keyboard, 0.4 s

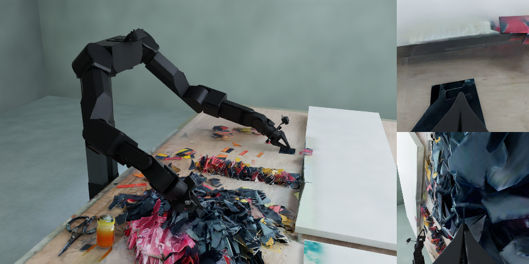R 8 716 1288, 67 69 25, -65 72 -24, 1. L 401 788 1965, 73 59 -34, -42 0 -91, 0. Camera 812, 0 34 94, 100 0 0

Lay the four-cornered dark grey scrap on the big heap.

R> a1 s1 z13 L> a5 f6 s1 e1 l1
